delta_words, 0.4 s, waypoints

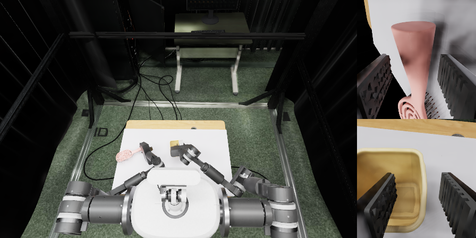R -22 1261 663, -9 70 71, 99 0 12, 37. L -299 1349 681, -47 64 60, 26 76 -60, 39. Camera 1387, -2 82 57, 100 3 0

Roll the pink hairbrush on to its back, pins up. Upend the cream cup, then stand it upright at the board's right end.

R down 27 away 18 tipnear 1 cw 1 close 1 L left 11 down 6 away 13 tipaway 0 close 39
